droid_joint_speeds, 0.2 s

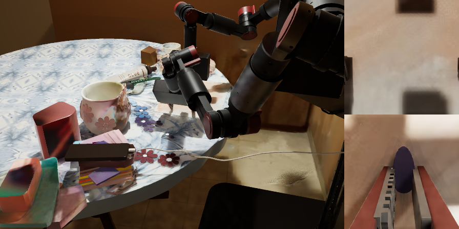R joints 138 -73 -129 -84 42 112 -53, 358 -250 16, 0 1 -100, 100 0 0, 10. L joints -109 -116 145 -65 -21 65 33, 356 -143 17, 1 -60 -80, -100 -1 0, 70. Camera 80 914 666, 24 -81 -53, -96 -28 -1

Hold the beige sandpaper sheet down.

[-0.01, 0.00, -0.01, 0.02, -0.01, -0.03, -0.01, 1.00, 0.00, 0.00, 0.00, 0.01, 0.00, 0.00, 0.00, 0.00]
